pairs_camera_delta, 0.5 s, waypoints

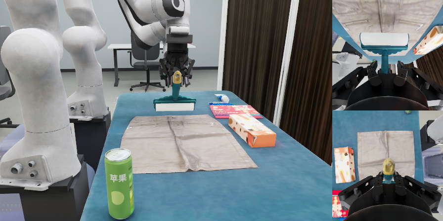R 39 -108 980, -2 100 4, -100 -2 -5, 29. L 44 -107 1046, 7 83 -55, 100 -4 7, 63. Camera 408, 0 -95 -31

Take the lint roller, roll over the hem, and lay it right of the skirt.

R: position x=-1 y=+1 z=-1 rotation rx=-1.8 ry=-0.5 rz=-0.2 grip=-29 | L: position x=-20 y=-50 z=+58 rotation rx=+6.4 ry=-0.4 rz=+1.2 grip=+1
